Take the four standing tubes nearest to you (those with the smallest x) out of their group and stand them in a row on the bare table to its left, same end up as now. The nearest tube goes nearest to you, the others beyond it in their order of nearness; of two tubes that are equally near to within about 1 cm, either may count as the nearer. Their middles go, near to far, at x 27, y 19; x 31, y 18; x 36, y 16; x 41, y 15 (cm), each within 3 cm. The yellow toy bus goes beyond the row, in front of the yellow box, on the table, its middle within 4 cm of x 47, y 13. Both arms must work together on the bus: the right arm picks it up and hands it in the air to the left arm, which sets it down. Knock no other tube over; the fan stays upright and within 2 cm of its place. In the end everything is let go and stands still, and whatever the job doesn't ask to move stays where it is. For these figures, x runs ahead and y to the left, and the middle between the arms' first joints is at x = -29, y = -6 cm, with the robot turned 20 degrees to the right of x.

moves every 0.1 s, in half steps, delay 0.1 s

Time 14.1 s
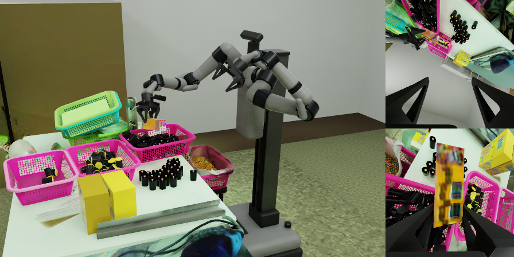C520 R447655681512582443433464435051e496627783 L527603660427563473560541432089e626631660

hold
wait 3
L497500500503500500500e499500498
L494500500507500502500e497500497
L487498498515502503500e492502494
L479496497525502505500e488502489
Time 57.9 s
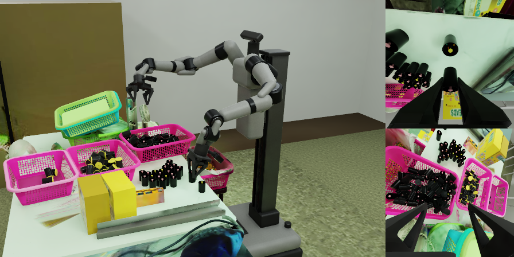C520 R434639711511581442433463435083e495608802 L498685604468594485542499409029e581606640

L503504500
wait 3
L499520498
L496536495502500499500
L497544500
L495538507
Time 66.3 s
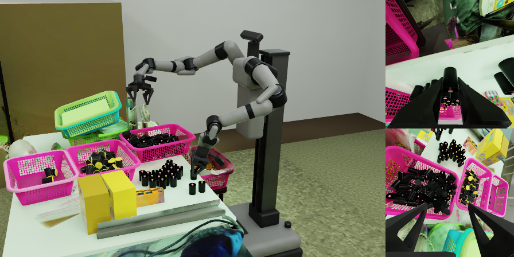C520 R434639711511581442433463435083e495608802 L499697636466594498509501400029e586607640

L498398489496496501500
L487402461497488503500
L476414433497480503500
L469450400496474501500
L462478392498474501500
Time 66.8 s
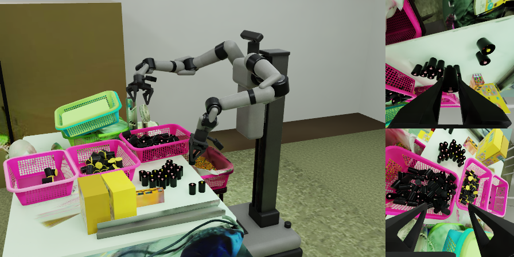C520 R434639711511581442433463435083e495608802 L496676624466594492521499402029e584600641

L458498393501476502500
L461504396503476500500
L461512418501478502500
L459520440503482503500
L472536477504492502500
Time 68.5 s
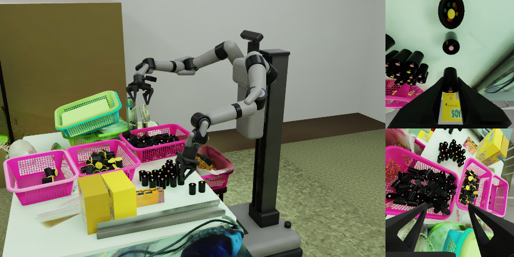C520 R434639711511581442433463435083e495608802 L486686598468594485542500409029e565613644

hold
hold
hold
hold
L499518498
L500536497500498497500
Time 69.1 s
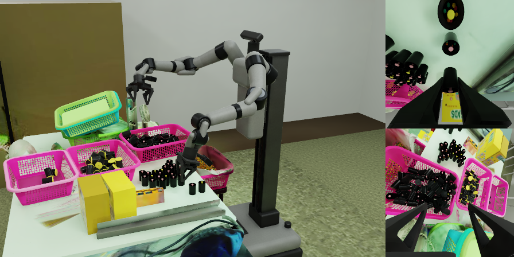C520 R434639711511581442433463435083e495608802 L486687598468594485542499409029e565614645

L501544502
L497538505
L494526502e482496510
L499522498e481490509
L496514498
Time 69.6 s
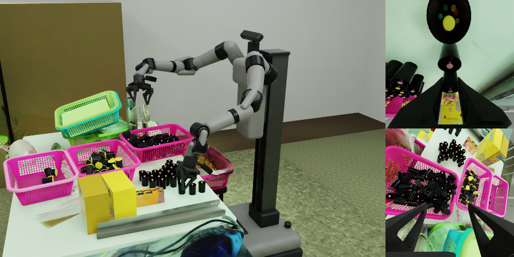C520 R434639711511581442433463435083e495608802 L488699598472595485542498409029e561617647

L489504499
L492504499
L494506500
L497502497500500503529
L499500498500500503529e494490502
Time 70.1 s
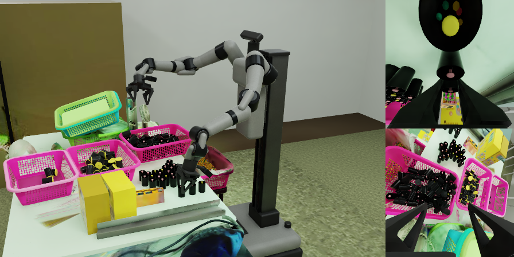C520 R434639711511581442433463435083e495608802 L486700598470594485542499409037e558617648

L500498500501500502520e494488502
L500492494
L493488495
L494492500
hold
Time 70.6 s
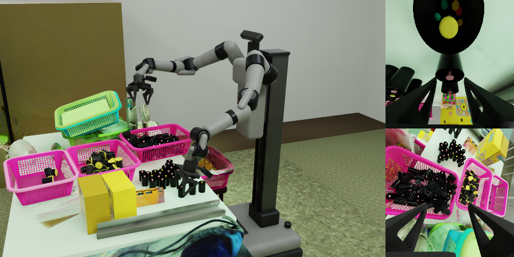C520 R434639711511581442433463435083e495608802 L487700598469594485542500409056e558616649

hold
hold
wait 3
L502478499
L500458500
L505432493
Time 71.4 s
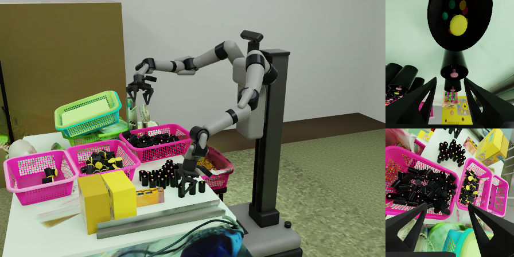C520 R434639711511581442433463435083e495608802 L486697600469594487542502409056e559613648

L509420489
L510420515501488492500
L505424543508476485500
L489444573514468480500
L477466586517462477500
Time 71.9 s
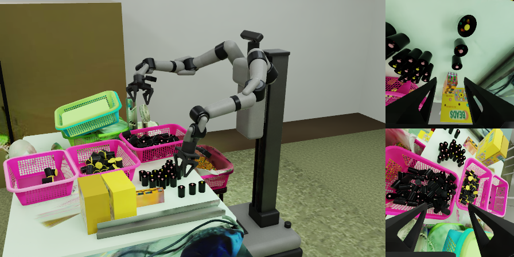C520 R434639711511581442433463435083e495608802 L486680607479597488556502417057e562603646

L475482596522460476500
L472484599523460478500
L468480591521458479495
L468476591523458480495
L469482596525458483500
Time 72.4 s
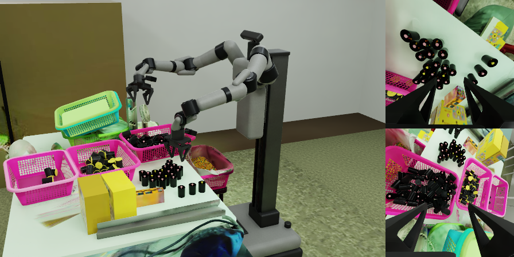C520 R434639711511581442433463435083e495608802 L480676632500600507583503444052e555597651

L473488594527458485500
L475488596528460486500e506502498
L473488600529462488500e505506496
L477496596531462489500
L486506581528460486500
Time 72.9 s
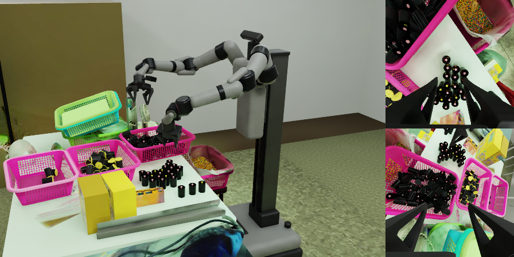C520 R434639711511581442433463435083e495608802 L472672657503594533598504479052e554596652

L492534552518474490500
L494558526509488498500
L499568511
L503558503
L500542500
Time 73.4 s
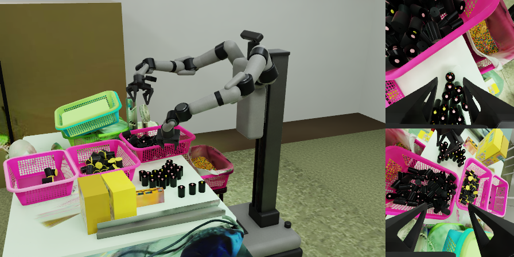C520 R434639711511581442433463435083e495608802 L472683664504591542600500492052e553601653

L498530501
L497522503
L498520501
L497512500
L496506501
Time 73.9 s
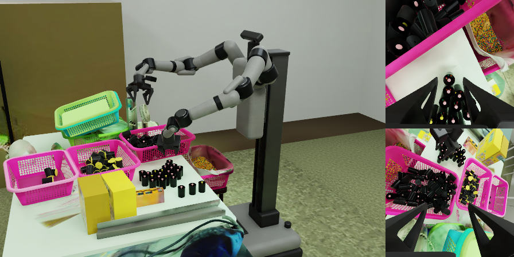C520 R434639711511581442433463435083e495608802 L472688664504591542600500492052e551604653

L496502501
L497502500
hold
hold
L497516503504500499500
L495530504510500496500
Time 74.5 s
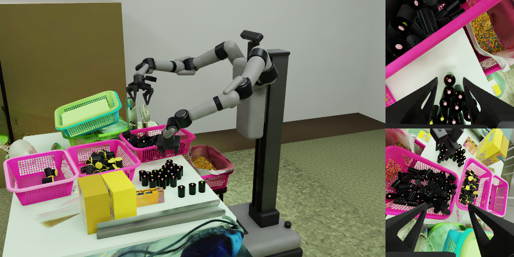C520 R434639711511581442433463435083e495608802 L471688664502590542600501492052e550606654

L501540507509500495500
L507542508505502496500
L504530507
L501520502
L500516500
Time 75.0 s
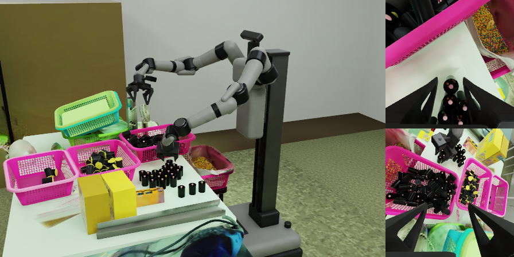C520 R434639711511581442433463435083e495608802 L471696665504589546600500491052e547611656

L500516500
L500514497
L499512493
L500506487
L502504487
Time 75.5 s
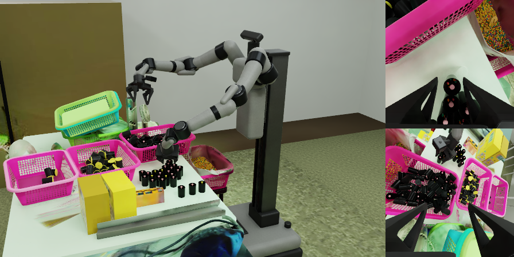C520 R434639711511581442433463435083e495608802 L470699663503589546600501492052e546613657

L505502493
L504502499
L506504500500502497495
L506504500500502497495
L504502499500500497492
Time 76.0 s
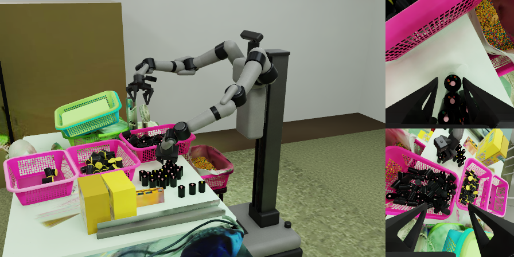C520 R434639711511581442433463435083e495608802 L470699663503589546600501492047e545614658

L504502499499500498492
L504502499499500498492
L502500499500500500492
L500498500500500500492
L500500500500500500492
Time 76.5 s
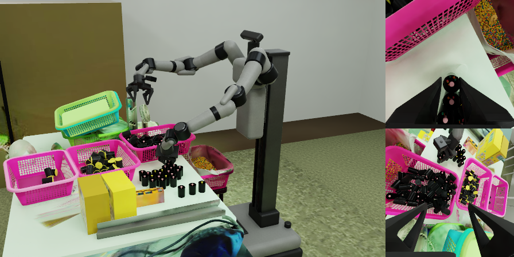C520 R434639711511581442433463435083e495608802 L471699663504589546600500491032e545614658

L500500500500500500492
L500500500500500500492
L500500500500500500495
L500500500500500500495
L500500500500500500506
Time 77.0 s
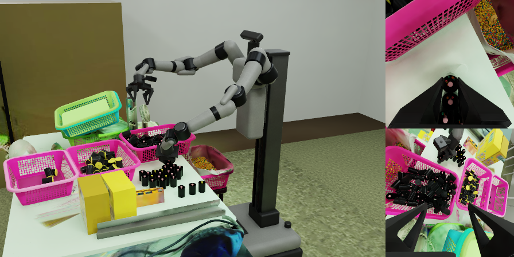C520 R434639711511581442433463435083e495608802 L471699663504589546600500491029e546614658

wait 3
L498486504
L499474508
L497458505
L493448498
L496442493498494501500
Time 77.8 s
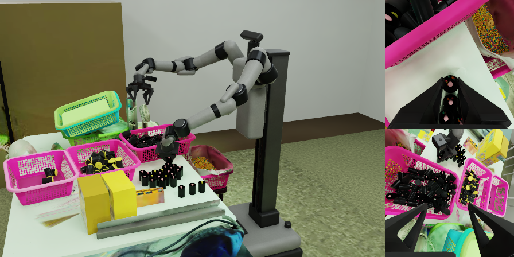C520 R434639711511581442433463435083e495608802 L470693665504588547600500491029e548609656

L500440494500490500500
L498432489498472501500
L496426483497456503500
L497440457497448503500
L499456435497446503500
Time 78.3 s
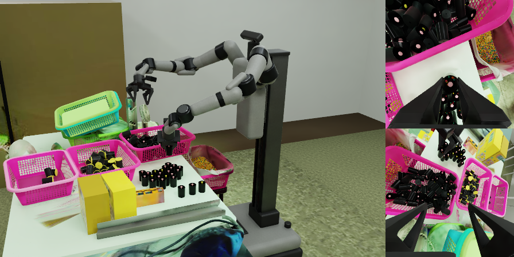C520 R434639711511581442433463435083e495608802 L470678664492588547599500517029e556599651

L505480417498444501500
L508492414498446501500e540492482
L505494414498446501500e534498484
L507496417500444500500
L507498417500444500500
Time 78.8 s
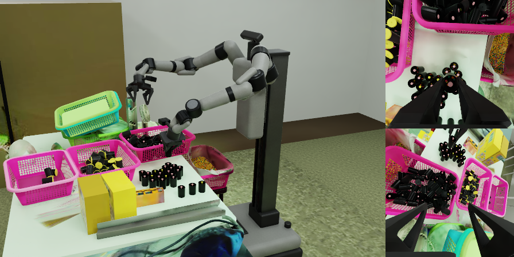C520 R434639711511581442433463435083e495608802 L471676643472589537579500561029e564594647

L505494417498446501500
L503494418498446501500
L506496415498444501500
L508500411498442501500
L509500413500444500500
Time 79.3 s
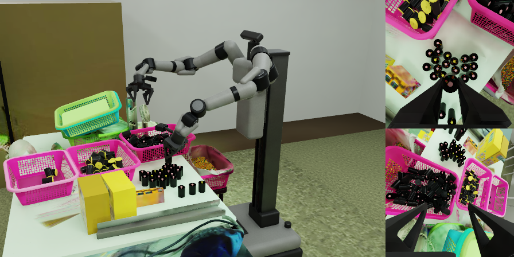C520 R434639711511581442433463435083e495608802 L472675624457588520543500591029e567594646

L509500416500444500500
L509500418499444498500
L504502428500446500500
L502504432500446500500e482528500
L505506429500446500500e476532502
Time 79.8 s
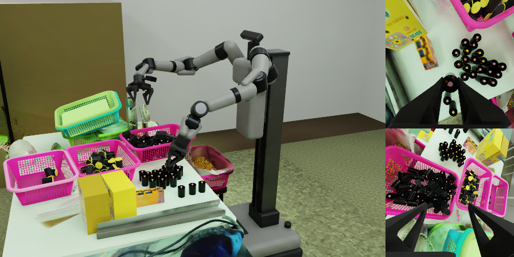C520 R434639711511581442433463435083e495608802 L474673603453588497494501600029e564597646

L508512432502446499500
L505528456502452499500
L494534484502460499500
L490544506503478500500
L494546508502492499500
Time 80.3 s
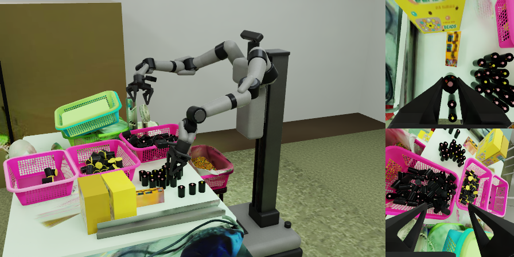C520 R434639711511581442433463435083e495608802 L475678594458588481459500591029e558604648

L502540499
L500530494
L494520500
L494518502
L496510501
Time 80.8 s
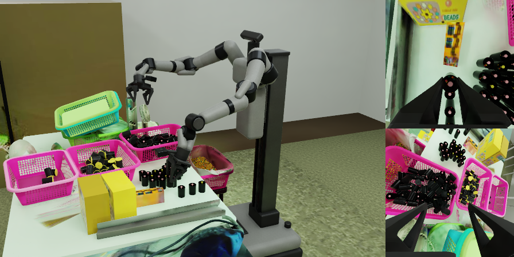C520 R434639711511581442433463435083e495608802 L475685594459589480458501591029e555607649

L497504500
hold
hold
hold
hold
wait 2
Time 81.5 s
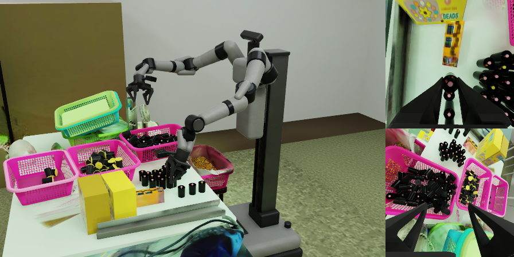C520 R434639711511581442433463435083e495608802 L475686594459589480458501591029e554608650

hold
L499512496
L498524491
L500534497
L501538504
L500532506
